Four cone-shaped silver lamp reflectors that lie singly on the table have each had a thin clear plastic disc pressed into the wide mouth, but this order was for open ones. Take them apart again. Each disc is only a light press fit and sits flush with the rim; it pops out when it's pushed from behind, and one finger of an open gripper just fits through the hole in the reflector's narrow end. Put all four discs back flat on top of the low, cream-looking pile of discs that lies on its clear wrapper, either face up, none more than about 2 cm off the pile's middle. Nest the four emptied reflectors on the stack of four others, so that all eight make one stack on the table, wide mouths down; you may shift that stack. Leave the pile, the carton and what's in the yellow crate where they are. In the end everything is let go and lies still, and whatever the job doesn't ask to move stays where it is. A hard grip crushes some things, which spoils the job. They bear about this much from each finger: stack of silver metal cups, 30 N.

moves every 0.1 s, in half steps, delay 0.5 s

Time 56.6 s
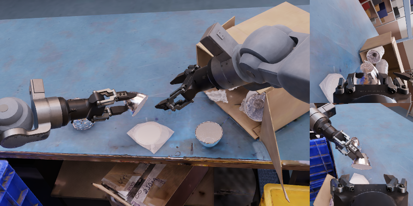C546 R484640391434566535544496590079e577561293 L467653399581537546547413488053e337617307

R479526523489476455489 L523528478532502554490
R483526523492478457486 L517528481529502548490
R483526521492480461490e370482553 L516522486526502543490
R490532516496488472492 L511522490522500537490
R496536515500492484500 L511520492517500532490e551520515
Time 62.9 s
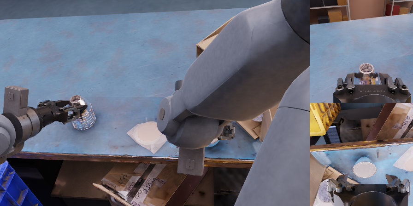C546 R511660375511582557402498522089e544523310 L422664413533554577592501460066e325602302

R499508506500500500486e507512503 L585478457482492430500
R498502502500500500486 L586490469479492426500
R498502500500500502486 L583490474479490426500e516558484
R498500502500500500488 L579492476479488426500e523574480
R498502500500500500490 L583496474477490425500
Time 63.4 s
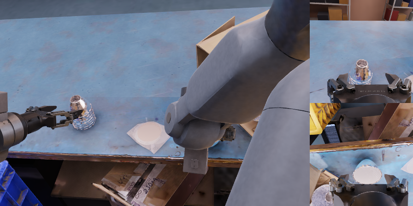C546 R514670382512582556403499523083e542531317 L422655400540552576592483464088e320597294

R498502500500500500493 L579496476477490427500
R498500500500500500493 L579494476477490427500
L571496477480490434500
L562498481481490442500e567596460
L549498487485492452500e563582459
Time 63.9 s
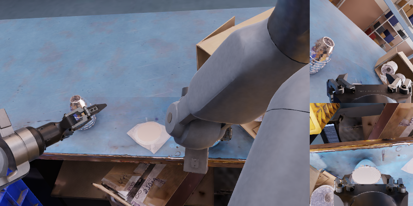C546 R513671382512582556403499523070e543532317 L449651391565526571553417482089e325612290

L539502490488492461500
L516502500493496481500
hold
L493498505
L496498503
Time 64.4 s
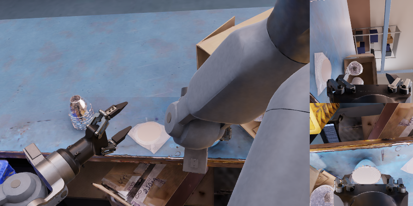C546 R513671382512582556403499523070e543532317 L467647385567501574503400499089e336631285

L496498503
L496498503
hold
hold
hold
